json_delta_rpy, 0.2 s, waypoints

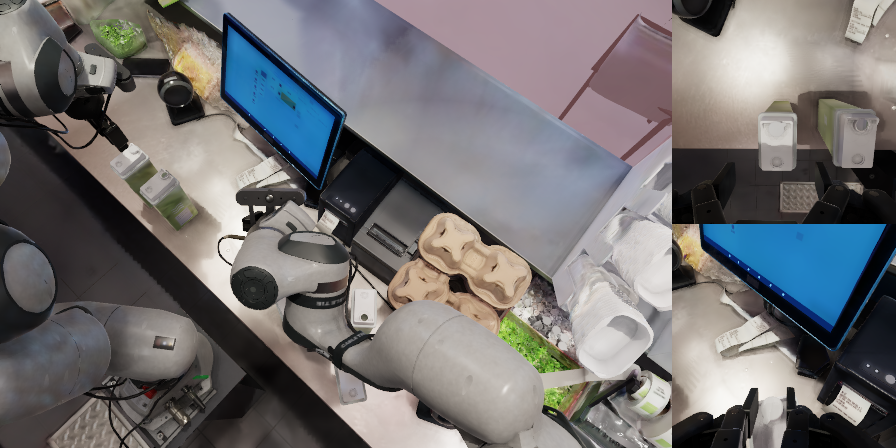R 371 323 216, 50 45 -74, 66 -75 -1, 27. L 239 688 277, 0 0 -100, 0 -100 0, 71. Camera 155 -29 1106, 28 26 -92, 67 -74 0

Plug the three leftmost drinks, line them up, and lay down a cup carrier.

{"right": {"position": {"x": -1.4, "y": -3.7, "z": 28.2}, "rotation": {"roll": -0.1, "pitch": 0.5, "yaw": 0.1}}, "left": {"position": {"x": 0.1, "y": 0.1, "z": -0.1}}}
